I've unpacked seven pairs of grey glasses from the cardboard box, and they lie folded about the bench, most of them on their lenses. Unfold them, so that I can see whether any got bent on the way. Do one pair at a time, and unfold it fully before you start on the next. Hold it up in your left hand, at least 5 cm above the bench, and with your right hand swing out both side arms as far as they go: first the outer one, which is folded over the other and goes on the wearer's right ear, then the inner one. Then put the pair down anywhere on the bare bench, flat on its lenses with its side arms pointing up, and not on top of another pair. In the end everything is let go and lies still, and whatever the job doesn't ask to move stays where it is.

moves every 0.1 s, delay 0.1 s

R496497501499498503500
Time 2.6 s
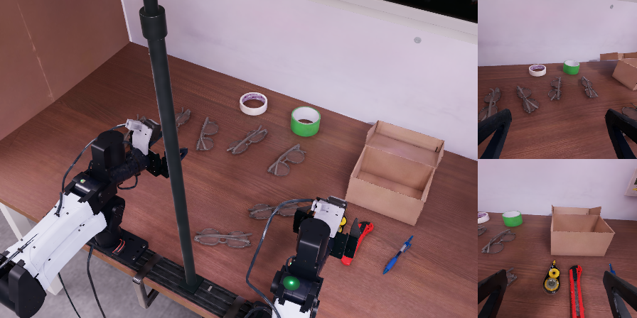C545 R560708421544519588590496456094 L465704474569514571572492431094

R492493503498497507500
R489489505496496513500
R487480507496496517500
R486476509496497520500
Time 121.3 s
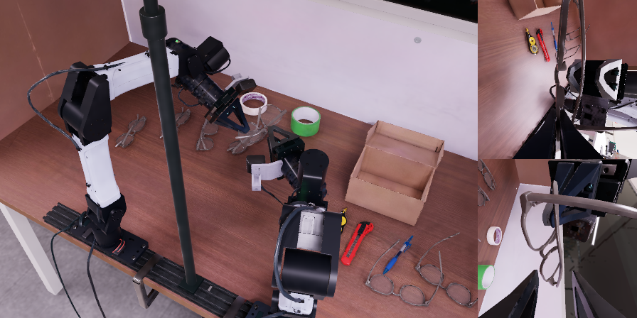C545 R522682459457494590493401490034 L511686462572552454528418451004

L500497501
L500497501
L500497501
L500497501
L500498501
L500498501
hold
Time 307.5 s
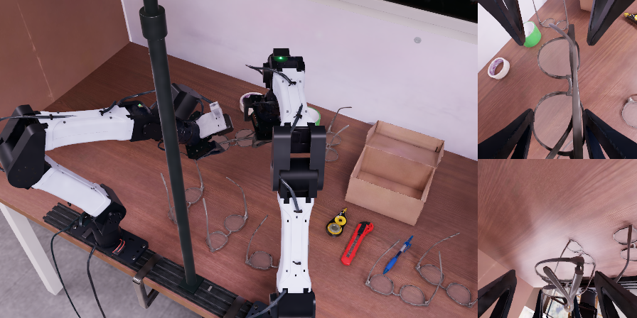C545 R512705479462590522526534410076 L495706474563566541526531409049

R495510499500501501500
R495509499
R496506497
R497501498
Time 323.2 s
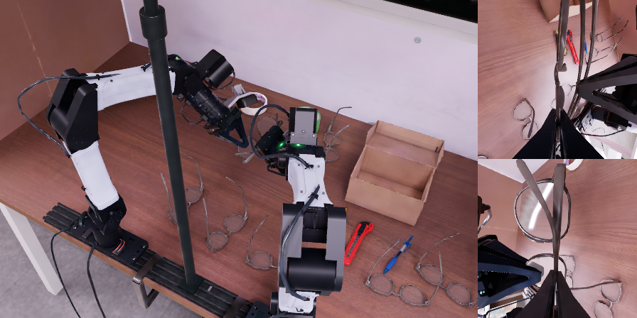C545 R518696460457553573561577480004 L510697461565571473543436436004

R509490497512514497500 L513497503490487509497
R511491497512516496500 L513499503487484511497
R512493497512518497500 L513500502485483512497
R512493498512518497500 L514499501485483512497
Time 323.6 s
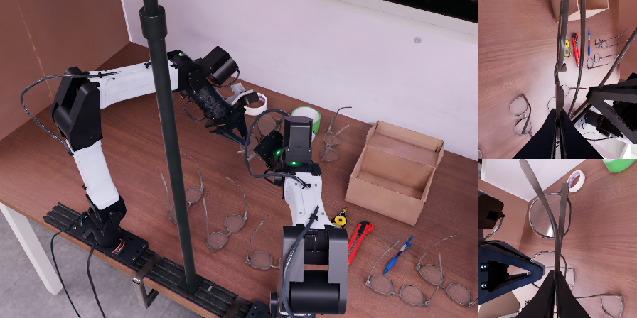C545 R521692459471542586563576484004 L512696463563574476557436449004

R514493498512519497500 L515499500484483512497
R515493499511520497496 L516499500484483512497
R516493500511520497500 L516499499484483511497
R516495501511520496500 L517499498484483511497
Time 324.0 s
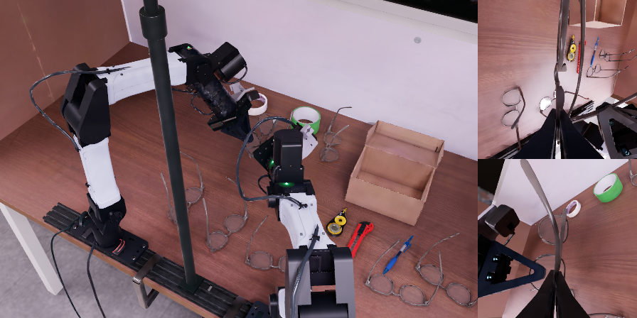C545 R525689458489529595564575484003 L514696465558578477572438470004

R516496502511520496500 L517499497484484511497
R517498502510521495500 L518500496483484511497
R518501503509522494498 L518501494483485511497
R517502504507520494498 L517502493484486510497
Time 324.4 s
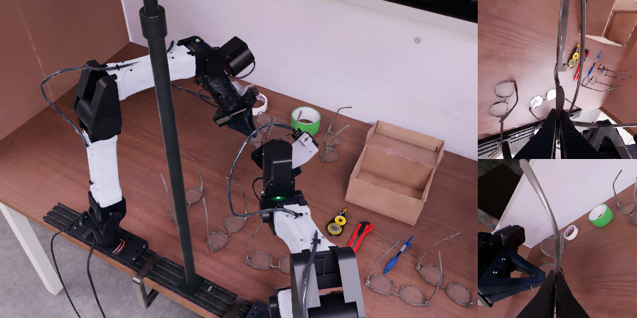C545 R529687458509514599564575484003 L517694468554582479581443488004

R516502503506518494498 L516503493482485510497
R512503502503514494498 L514504492482486509497
R510503501501511494498 L512505493484487508497
R506503501500507496522 L508502493486489505497
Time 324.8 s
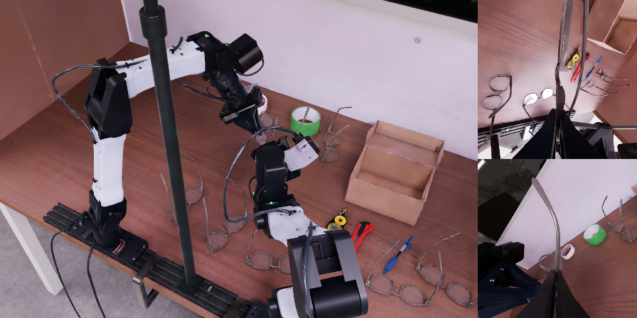C545 R532686459524506597563575480003 L519694468551583476585447499004

R503503501499505497522 L503500494488490503497
R501505502498503498514 L503501496491493502497
R501506502498502499500 L503502497495497501497
R500504498 L506504497497499502497
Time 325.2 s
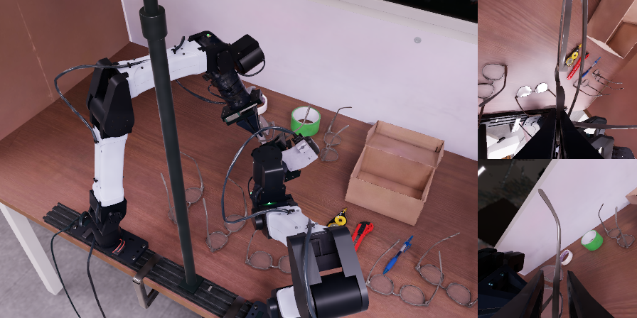C545 R533686458527504596564574479024 L519694466551582473586450510004

R499502494498501498500 L508507498498500503497
R496501485499500500500 L507503502500501501497
R495501478500500502500 L505500507502502498497
R499502482503495509500 L500493510505506493497
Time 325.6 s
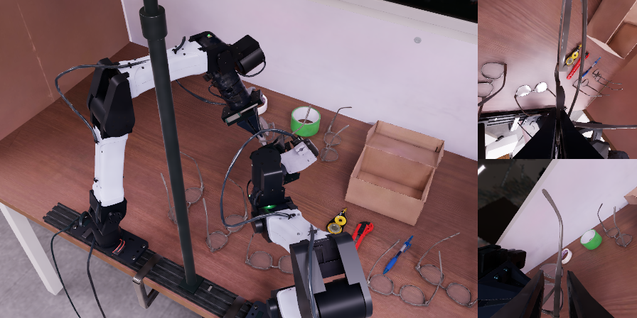C545 R531685454525504597565573480024 L519694466550582473586450510004

R503504490505492514500 L496487510509511489497
R501508499505487518500 L492484511511515486497
R497511505504483520500 L490481508512517485497
R490513508503480521510 L490482503511520484497
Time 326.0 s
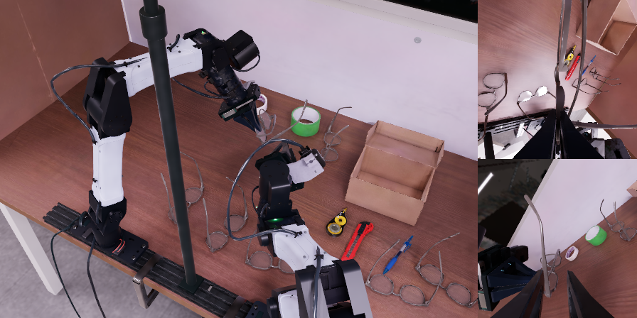C545 R534686451519501598555583489024 L518690470557578475580441497004

R485516510501478521510 L490485498510521484497
R481516510499477520505 L490487492508522484497
R481516510498477520500 L490488488507523483497
R481504508501477521500 L492488486507523482497
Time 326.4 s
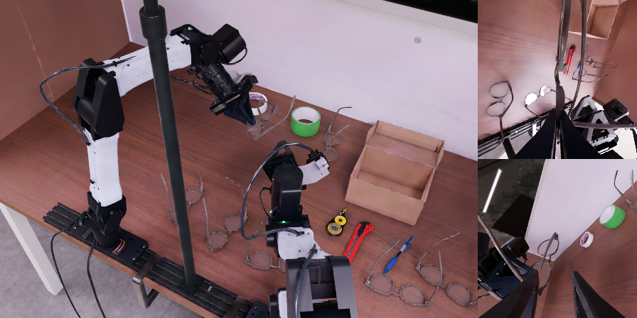C545 R532688454501499600540592501034 L514687470563572470569431478004

R483498508502477521500 L493489486507523481497
R485488507503476520500 L495490486507522481497
R488483506503477518500 L496491487507521481497
R489483505502481514500 L498493490505516485497
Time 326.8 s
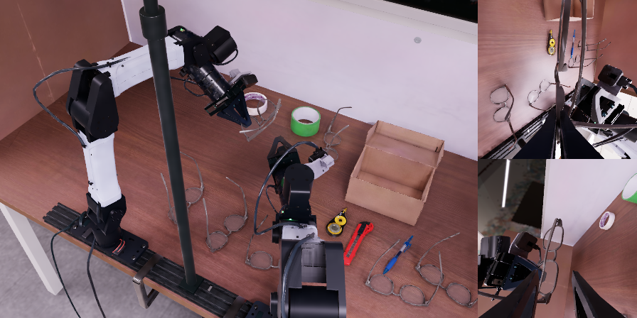C545 R529687456483493598521597511034 L512685466567564462551423461004

R489478509502484511500 L499494492504513487497
R491477512503486509500 L499494494503511489497
R494476513503488508500 L499495495503510490497
R497483511502491506500 L499495496502507492497
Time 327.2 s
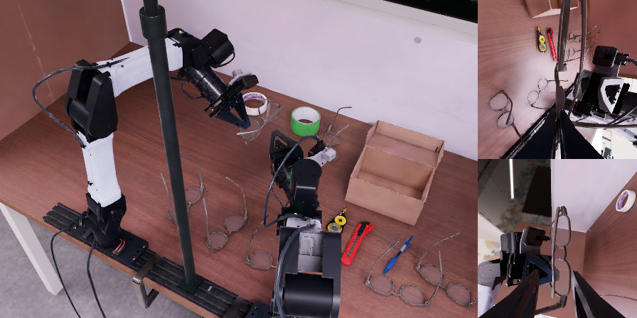C545 R526682458471488595510598515034 L512684464568559457538421452004

R497489510500494505500 L499497496500505495497
R497493510499497503500 L499498497499503497497
R497494511499498503500 L499498498499502498497
R497495513 L499498498
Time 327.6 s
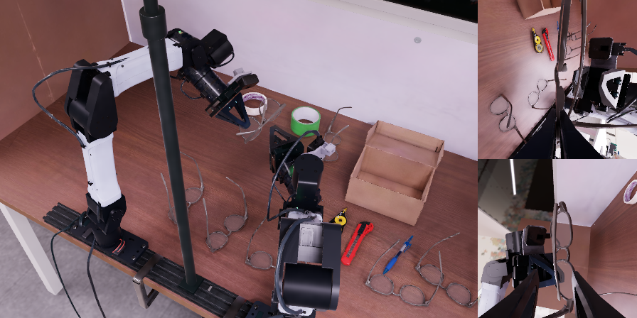C545 R525681459468488594507599515034 L512684464569558456534420450004

R495497513 L499498498
R496495511500499502500 L499498498
R499492509 L499498498
R501491508 L499498498
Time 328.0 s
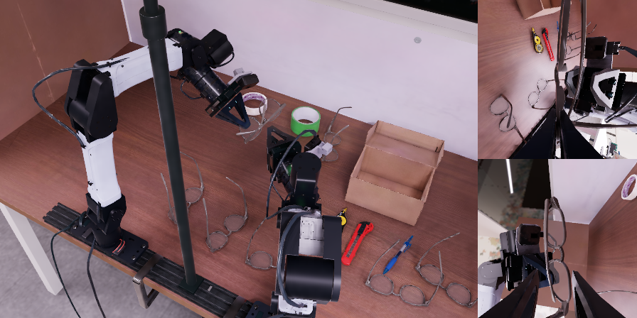C545 R524683460467490594506599513034 L512684464569557455534420450004

R501491508
R501492508
R501491507
R501491507
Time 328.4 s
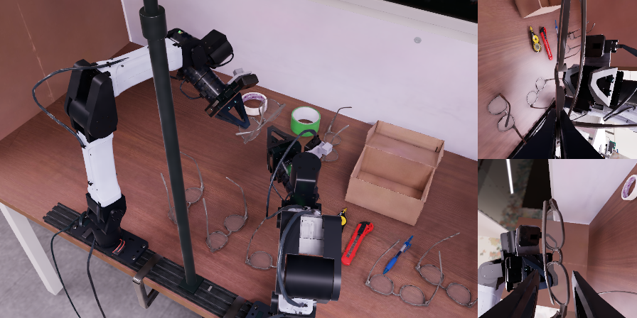C545 R524683461467489594506599513034 L512683463569556454533420451004

R501491507
R501491507
R501491507
R501493506
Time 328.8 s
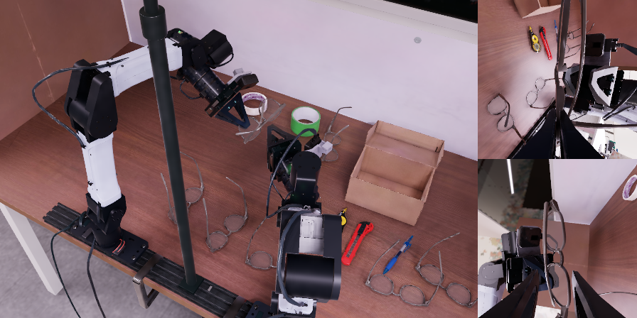C545 R524682461467489594506599514034 L512683463569556454533419451004

R500495505
R500495505
R500495505
R501495505
R501495505
R501495505
R501494505
R501494505
R501494504
R501494504
R499489507
R498485510503500500500
R497482513504500500500
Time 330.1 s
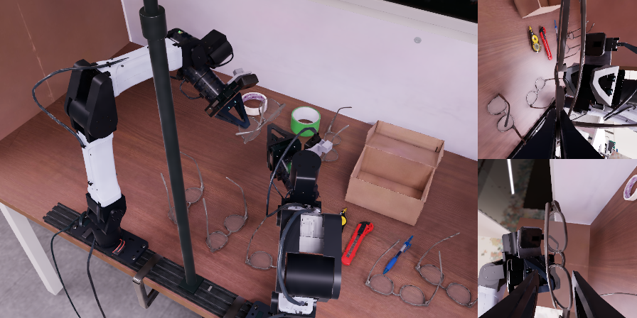C545 R524682462467488594506599514034 L512683463569556454533419451004

R497484515503500500500
R496486515503501500500
R496486514503501499500
R497489514503501499500
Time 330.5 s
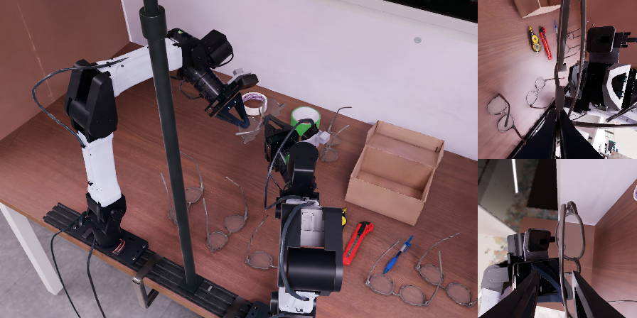C545 R522677465466486593505598517034 L512683463569556454533419451004

R498490514503501499500
R499493512
R499494510
R499500505500500500466
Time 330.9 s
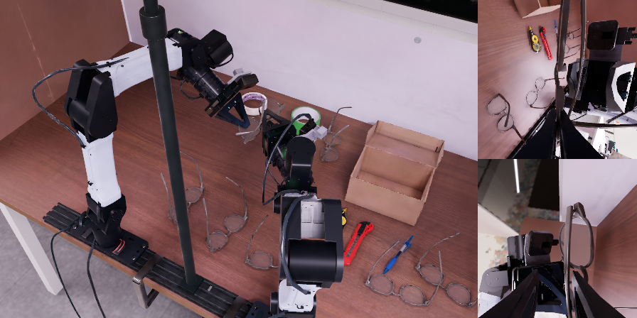C545 R521677468466485593506598518034 L512683463569556454533419451004

R499506502499500500466
R500505501499500500489
R500505501
R500505501
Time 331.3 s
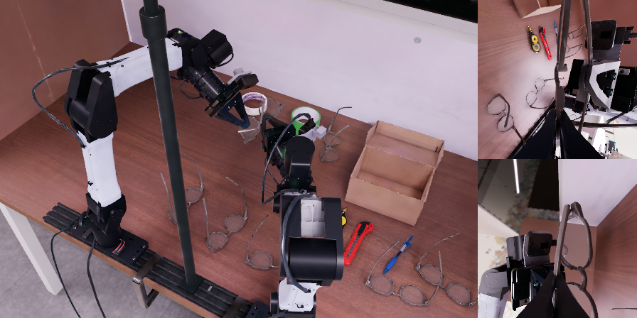C545 R521677468466485593505598518003 L512683463569556454533419451004

R500505501
R502495500500498500498 L500503502503501498497
R503484499501497501498 L499505504507503497497
R502481496499494503498 L497511507513506494497
R501479493497491505498 L495516510518509491497
R499479490496489507498 L493518511521511489497
